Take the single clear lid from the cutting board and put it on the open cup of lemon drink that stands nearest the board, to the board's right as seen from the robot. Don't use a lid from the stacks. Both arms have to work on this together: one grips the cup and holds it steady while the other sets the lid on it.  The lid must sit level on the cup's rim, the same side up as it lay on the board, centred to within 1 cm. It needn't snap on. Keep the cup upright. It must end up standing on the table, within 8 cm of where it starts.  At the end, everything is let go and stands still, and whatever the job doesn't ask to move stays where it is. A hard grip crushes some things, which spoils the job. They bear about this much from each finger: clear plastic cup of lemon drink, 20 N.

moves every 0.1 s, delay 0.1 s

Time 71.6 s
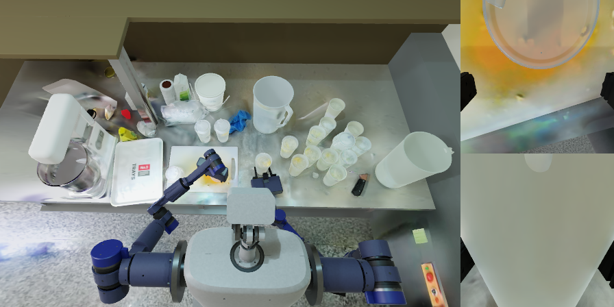C564 R541810380485509598599499515067e615796248 L477810362501600500592499460081e419775311

L501500503
L502500503
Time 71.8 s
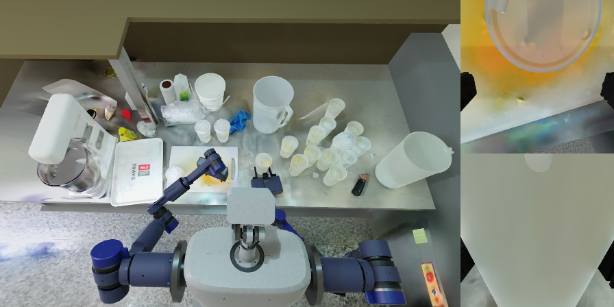C564 R541810380485509598599499515067e615796248 L477810363501600500592499460081e419775312

L502501503
hold
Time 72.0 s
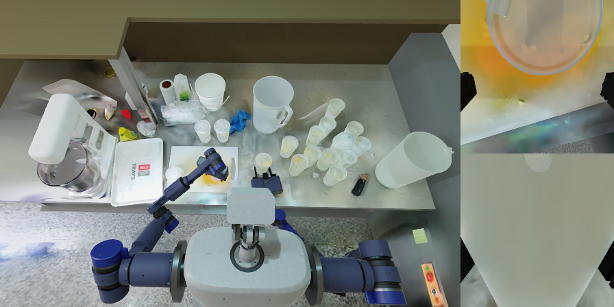C564 R541810380485509598599499515067e615796248 L477810364501600500592499461081e419774312

hold
hold
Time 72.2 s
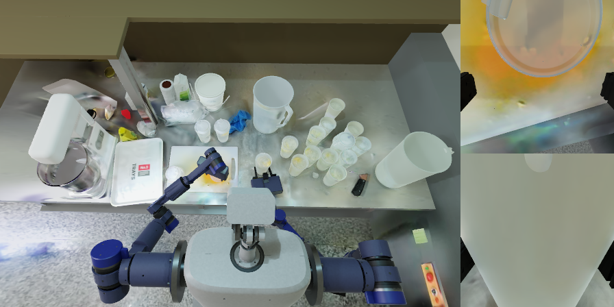C564 R541810380485509598599499515067e615796248 L478810364501600500592499461081e419774312

hold
L501504501
L503508501
L503507500
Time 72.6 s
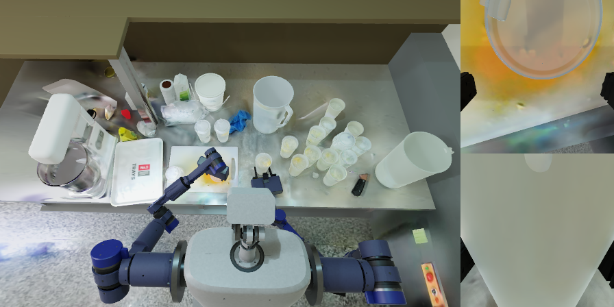C564 R541810380485509598599499515067e615796248 L478811364501600500592499461081e419774312

L502507500
L501508501
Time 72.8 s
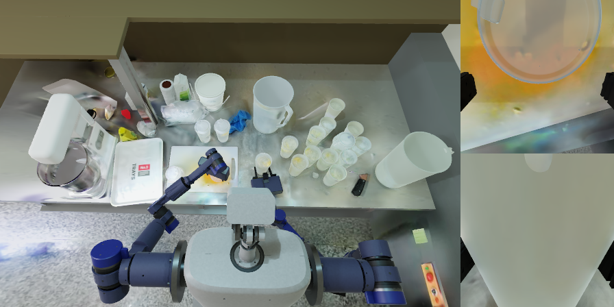C564 R541810380485509598599499515067e615796248 L479812364501600500592499461081e419775312

L501508500
L501504500
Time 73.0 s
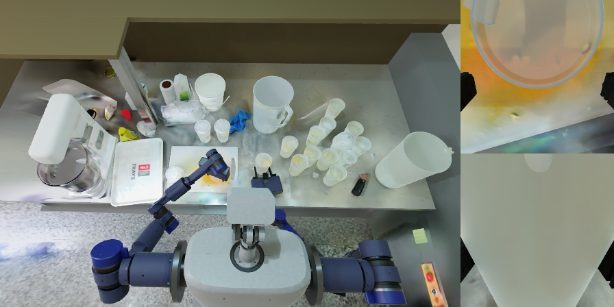C564 R541810380485509598599499515067e615796248 L479814364501600500592499461081e420775311

L501504501
L500505502
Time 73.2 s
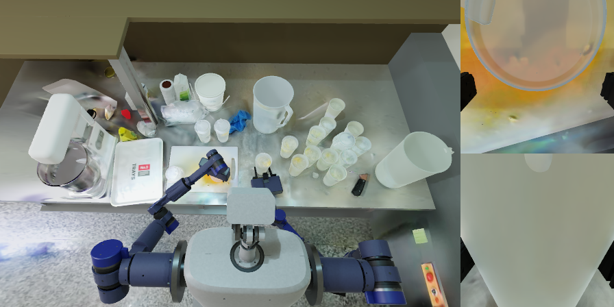C564 R541810380485509598599499515067e615796248 L479815364501600500592499461081e420775311

L500505502
L501503502
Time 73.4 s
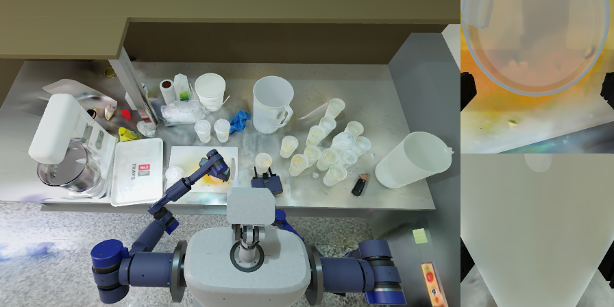C564 R541810380485509598599499515067e615796248 L480816365501600500592499461081e420775311

L501502503
L501501504
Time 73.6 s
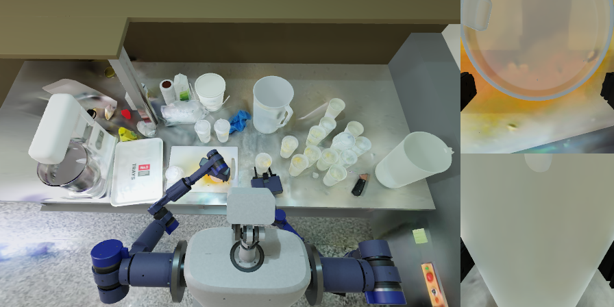C564 R541810380485509598599499515067e615796248 L480817365501600500592499461081e420775311

L502501504
L501500502
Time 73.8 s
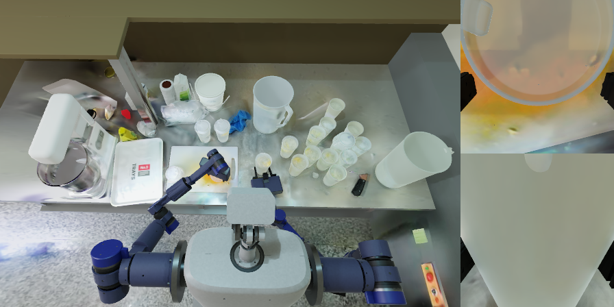C564 R541810380485509598599499515067e615796248 L480817366501600500592499461081e420775311

L501500502
L501500503
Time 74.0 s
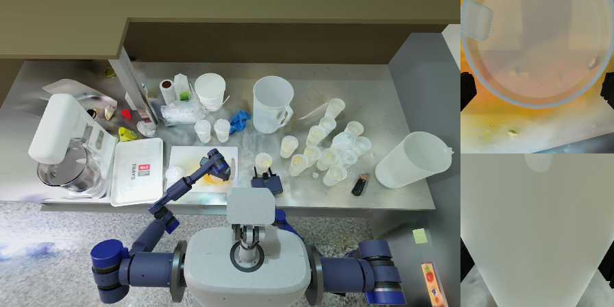C564 R541810380485509598599499515067e615796248 L480817366501600500592499461081e420775312

L501500503
L501500503
